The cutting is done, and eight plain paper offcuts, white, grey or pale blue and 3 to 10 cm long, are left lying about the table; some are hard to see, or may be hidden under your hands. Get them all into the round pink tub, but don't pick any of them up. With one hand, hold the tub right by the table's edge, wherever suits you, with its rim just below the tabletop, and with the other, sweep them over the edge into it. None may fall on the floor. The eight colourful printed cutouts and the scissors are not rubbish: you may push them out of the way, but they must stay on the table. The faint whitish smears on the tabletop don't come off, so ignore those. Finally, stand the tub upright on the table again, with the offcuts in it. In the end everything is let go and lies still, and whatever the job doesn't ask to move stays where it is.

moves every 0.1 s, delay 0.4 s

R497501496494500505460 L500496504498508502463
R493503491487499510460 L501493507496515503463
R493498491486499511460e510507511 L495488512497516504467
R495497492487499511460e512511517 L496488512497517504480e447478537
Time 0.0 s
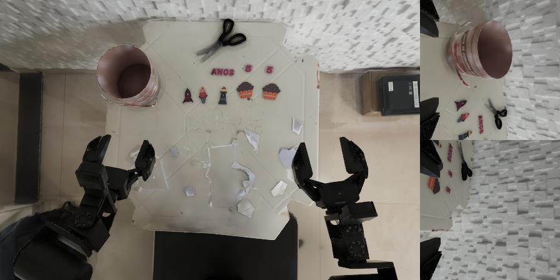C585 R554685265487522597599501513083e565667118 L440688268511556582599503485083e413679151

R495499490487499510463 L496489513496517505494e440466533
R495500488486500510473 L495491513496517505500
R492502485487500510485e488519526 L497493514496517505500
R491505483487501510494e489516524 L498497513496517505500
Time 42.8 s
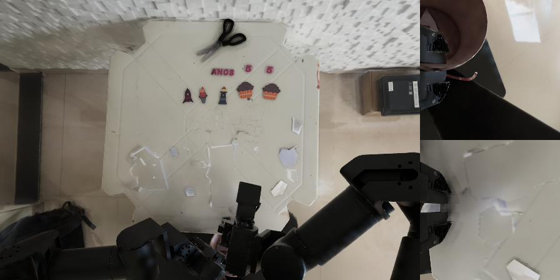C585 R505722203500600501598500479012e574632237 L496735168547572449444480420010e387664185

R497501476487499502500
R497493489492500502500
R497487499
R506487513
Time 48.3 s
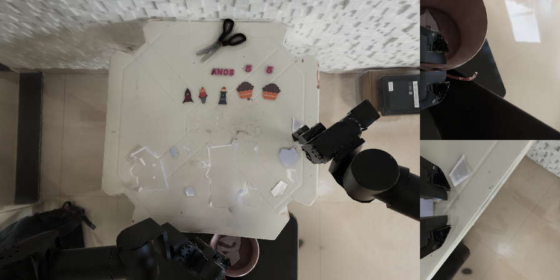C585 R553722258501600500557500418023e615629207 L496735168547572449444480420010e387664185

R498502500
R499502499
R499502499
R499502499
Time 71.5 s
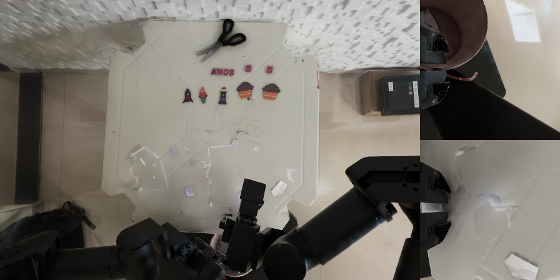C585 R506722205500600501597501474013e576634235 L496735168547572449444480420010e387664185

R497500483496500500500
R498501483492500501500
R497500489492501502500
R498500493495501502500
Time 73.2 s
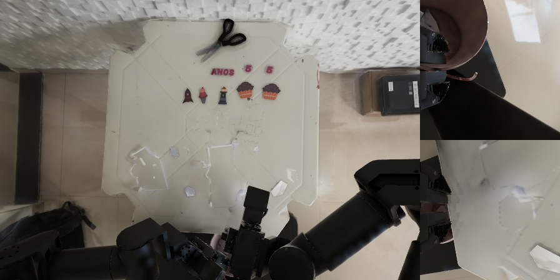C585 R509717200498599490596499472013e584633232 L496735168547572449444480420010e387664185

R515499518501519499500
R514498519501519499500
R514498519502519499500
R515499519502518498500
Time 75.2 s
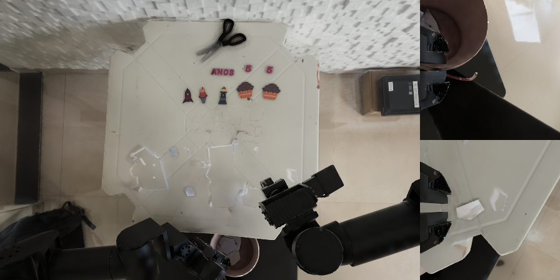C585 R529715227500600500544500410013e602635220 L496735168547572449444480420010e387664185

R514503506 L503500500
R527505512 L506500500
R526505512 L506500499500501500491
R525504512 L507501499
R529505514 L510501499500502500491
R526504514 L509500499
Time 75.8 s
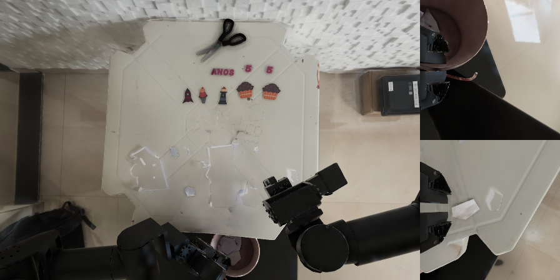C585 R534716229500600499544500410013e606634216 L497734168547572449444480420010e388665185

R512508507 L508500500500502499491
R502513503e500510495 L508501500
R499512499e498512497 L506500500
R497509497 L502500499
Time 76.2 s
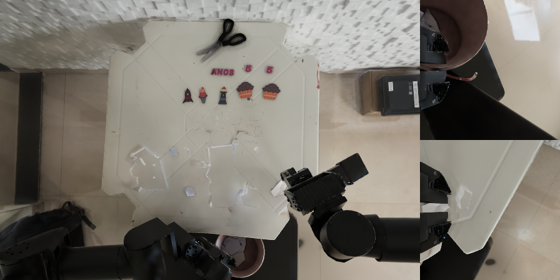C585 R545718233500600499544499410013e614631207 L500734168546572448442480421010e391667187

R496504499
R497502499
R494501497
R491501495
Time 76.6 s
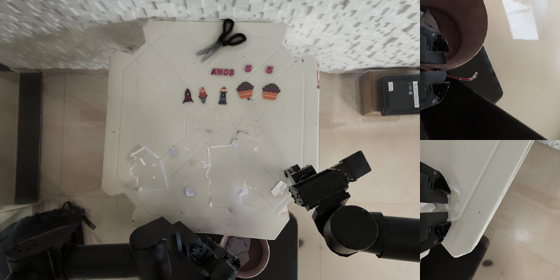C585 R545722234500600499543499410013e615632204 L503734168546571447441480422010e393669187

R488500494500498500500
R488500494500497500500
R486500493500492500500
R485500494500488500500
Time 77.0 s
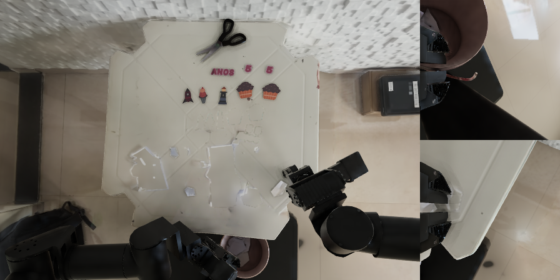C585 R543723233500600500543500410013e613634206 L502735168546571447441480422010e393669187

R484500493500487500500
R485500493500487500500
R485500491500488500500
R486500492500488500500
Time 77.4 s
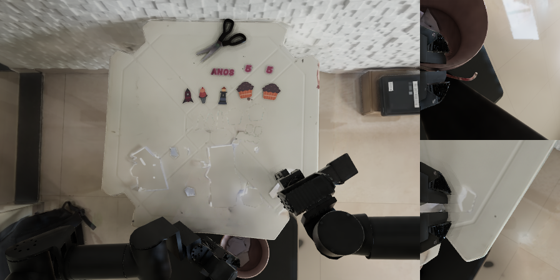C585 R537723231500600500554500416013e611635210 L502735168546571447441480422010e393669187

R486500490500488500500
R487500490500489500500e489495514
R487500488500490500500e489494515
R488500488500489500500
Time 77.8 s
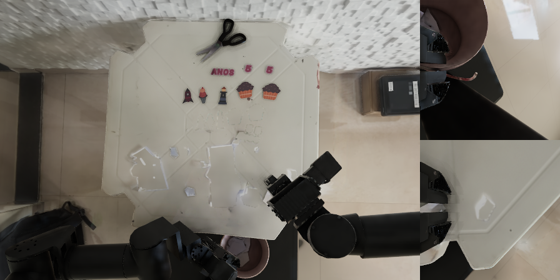C585 R531723228500600500568500426013e607634214 L502735168546571447441480422010e394669187

R488500487500489500500
R488500487500490500500
R489500486499490500500
R490500486500490499500
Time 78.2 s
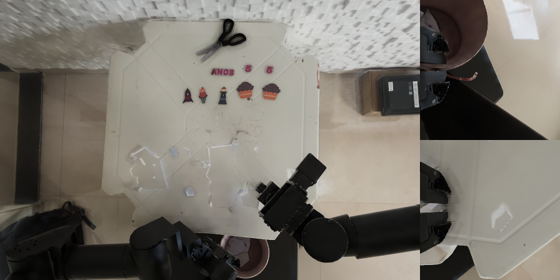C585 R527723224500600500577500436013e604634218 L502735168546571447441480422010e394669187

R490500486500490499500e485495514
R490500485499490500500e485494514
R492500486500491500500
R492500485500491500500
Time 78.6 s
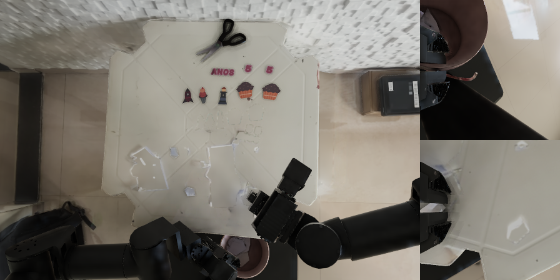C585 R522723219500600500585500447013e600634222 L502735168546571447441480422010e394669187

R492500484500490500500
R492500484500490500500
R493500484500492500500
R494500484500493500500e483497511
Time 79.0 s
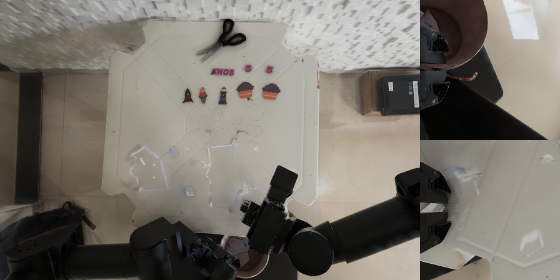C585 R518723214500600500591500458013e595633226 L502735168546571447441480422010e394669187

R495500483499494499500e482497512
R496500483500495499500
R496500483
R497500481
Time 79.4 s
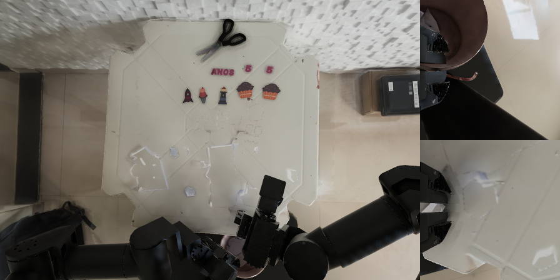C585 R514723207500600500595500470013e589634230 L502735168546571447441480422010e394669187

R497500481
R496500481
R496501479493499501500e498502500
R495501477487499503500e517500492
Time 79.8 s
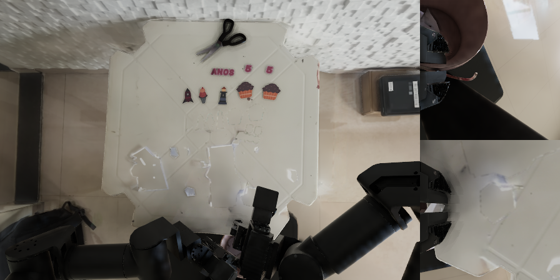C585 R513722202500600501596500473013e583635232 L502735168546571447441480422010e394669187

R500500500500500500500
R500500500500500500500
R502501494497499500500
R500501497
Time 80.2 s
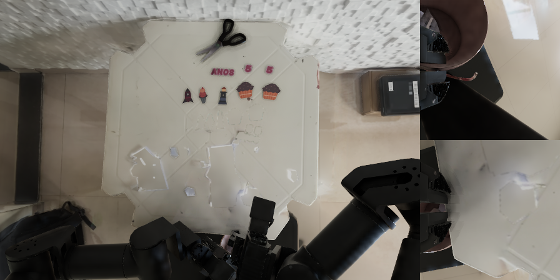C585 R512723194499600493596499474013e581637233 L502735168546571447441480422010e394669187

hold
hold
hold
hold
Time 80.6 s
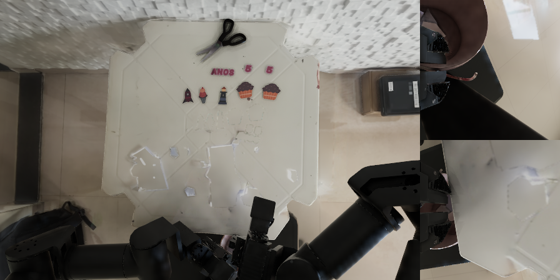C585 R512723193499600492597499474012e582636232 L502735168546571447441480422010e394669187

R499492500
R500485500
R489487511501497500500
R479493522502495500500
R474495529503495501500
R475495529503495501500
R474496529503495500500e482485511
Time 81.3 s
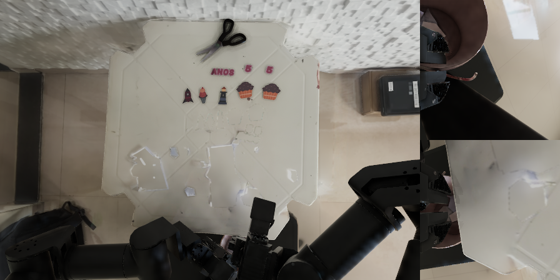C585 R511719194500600491597498476012e581635233 L502735168546571447441480422010e394669187

R475496528502495500500e481486510
R474495530503495501500
R475496529503495501500
R477496526503496500500
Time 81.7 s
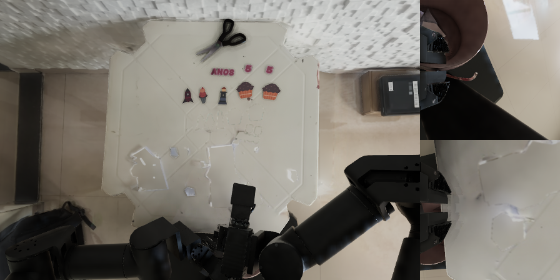C585 R501718204500600494599499483012e576632236 L502735168546571447441480422010e394669187

R486497517
R489498514501498500500
R489498512501497500500e495503500
R488497514502497500500e495504500
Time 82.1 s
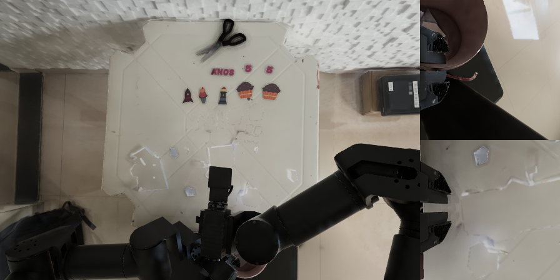C585 R490716215500600498600500491012e569628239 L502735168546571447441480422010e394669187

R490499509
R492499508
R495499506500499500500
R495499505
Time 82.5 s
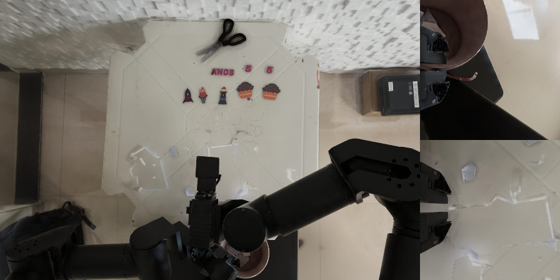C585 R487715220500600499600500494012e566628240 L502735168546571447441480422010e394669187

R495499506501498500500
R495498506
R495499505
R497499503
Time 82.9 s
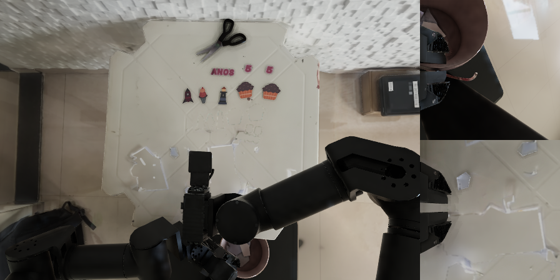C585 R484715222500600499600500496012e565628240 L502735168546571447441480422010e394669187

hold
hold
hold
R491502511 L494500500
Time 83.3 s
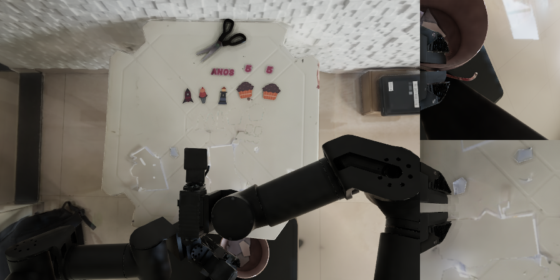C585 R482715224500600500600500497012e563628240 L502735168546571447441480422010e393668187

R481505522 L488500501500498501491
R476507529 L481500501500497501491
R477508529e483513498 L478499501500497501491
R487511517e491518496 L475500501500496501491
R496516504 L475500502500496501491
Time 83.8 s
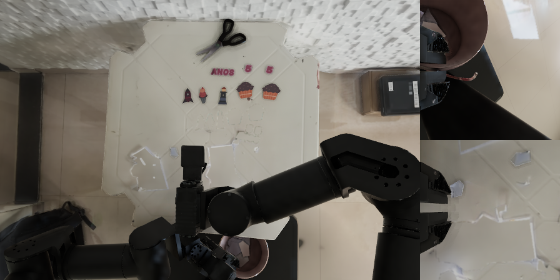C585 R477716230500600500600500498012e560629240 L499735168546572448442480421010e390666186

R500513498 L472500501500496501491
R501509499 L472499501500496501491
R500505499 L471500500500496502491
R501504499 L472499501500496501491
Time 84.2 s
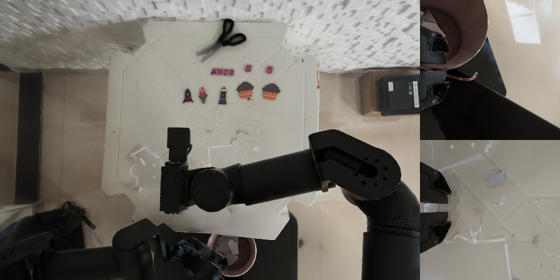C585 R473720236499600501600501497012e556632240 L491735168547572450446479419010e383660184

R500503499e501507498 L473499501500496501491
R501503499e501507498 L475500501500496502491
R501502499 L484500500
L487499500500498500491
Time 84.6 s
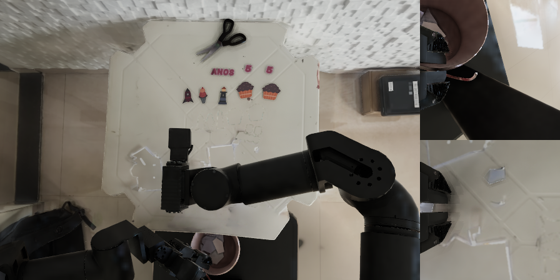C585 R473722236500600501600500497012e556634239 L479734169550573453451479415010e375649180

L487499501
L485501501
L490501501
L492500500
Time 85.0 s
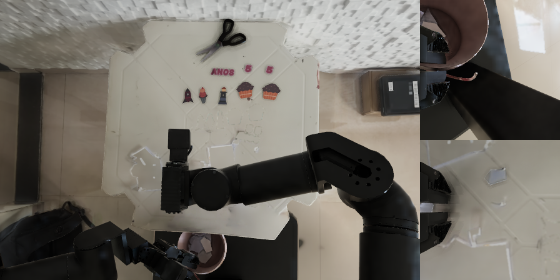C585 R472723235500600500600500497012e556635239 L472734169551573455454478414010e371641179

L492500500
L492500501
L492500501
L492500501
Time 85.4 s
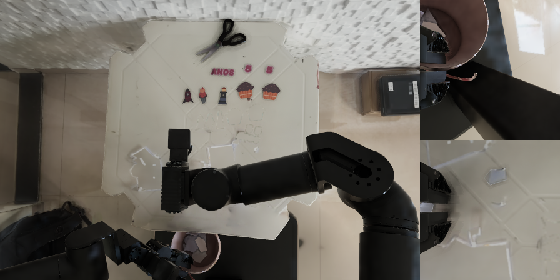C585 R472723235500600500600501497012e556635239 L469734169551573455454478414010e369638178

L495500501
L498500501
hold
hold
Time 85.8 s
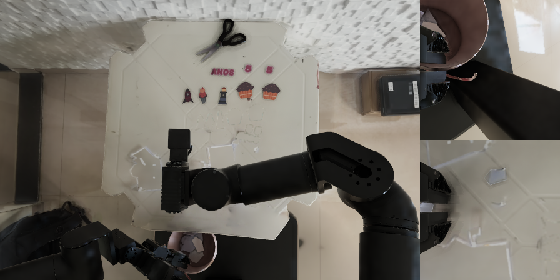C585 R472723235500600500600501497012e556635239 L466734169551573455454478414010e368636178

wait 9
R501501499
R501500497
R501500493
R501500490
R500501487
R500501486
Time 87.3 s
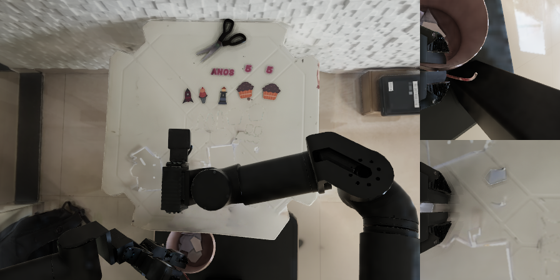C585 R472723235499600501600501497012e556635239 L466734170551573455455478414010e368635178

R500501483
R500501480
R500501478
R500501478
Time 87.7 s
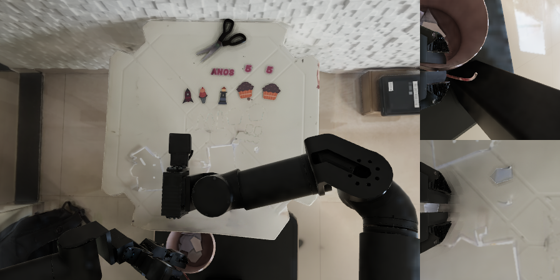C585 R473723231499600501600501496012e556636239 L466734170551573455455478414010e368635178

R500501479
R500501479
R500501478
R500501478
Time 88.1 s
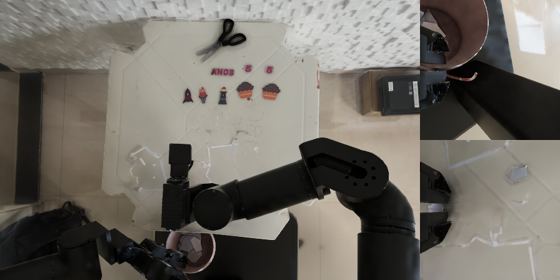C585 R472723226499600501600501496012e555638238 L466734170551573455455478414010e368635178

R500501479e491498501
R500501479e491496501
R500500500
R500500500500500500500
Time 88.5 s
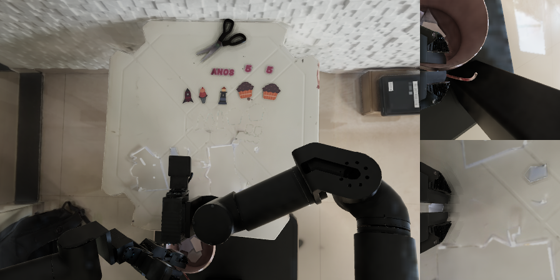C585 R472723219499600501600501496012e554639238 L466734170551573455455478414010e368635178

R498499496
R499499497
R499499498
R499499498
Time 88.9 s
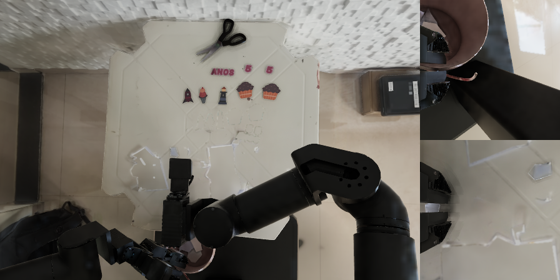C585 R473723219500600501600500496012e554640237 L466734170551573455455478414010e368635178

R499497502499498500500
R498494507499497499500
R498494509
R498497505
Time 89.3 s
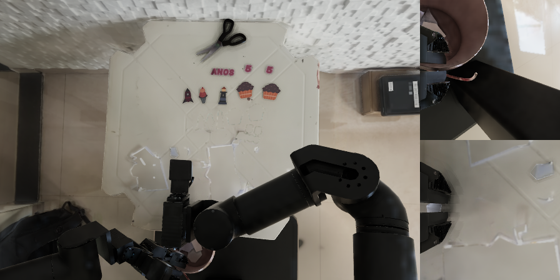C585 R473722218500600500600500496012e554640237 L466734170551573455455478414010e368635178

hold
Re499495502
Re499495502
R500499502
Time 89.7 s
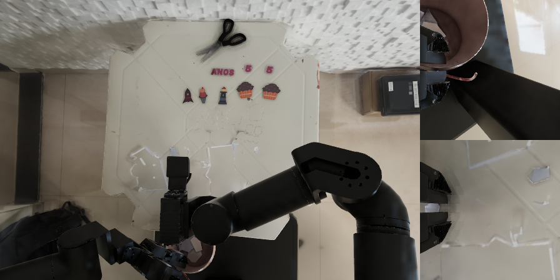C585 R472721220501600500600499498012e554639238 L466734170551573455455478414010e368635178

hold
hold
R500502501
R500505502
